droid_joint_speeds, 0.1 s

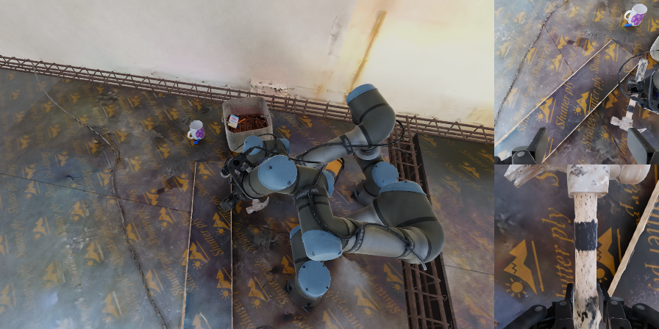R joints -37 -113 -93 -58 90 -104, 491 135 135, 4 10 -99, 39 92 11, 29. L joints -45 -53 -100 -96 72 41, 352 346 496, 49 1 -87, -1 -100 -2, 88. Camera 52 618 1235, 38 -43 -82, -75 -66 0

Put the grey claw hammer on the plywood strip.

[0.02, -0.12, 0.17, -0.05, -0.02, 0.16, 1.00, 0.00, 0.00, 0.00, 0.00, 0.00, 0.00, 0.00]
